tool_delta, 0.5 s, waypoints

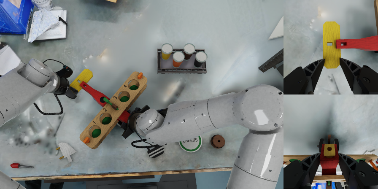R -60 926 234, -40 86 31, -61 0 -79, 40. L -297 917 356, 16 96 22, 79 1 -61, 50. Camera 1026, 0 94 34, 100 0 0

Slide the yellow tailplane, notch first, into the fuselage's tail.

R500500500500500500460 L499504500500500500457
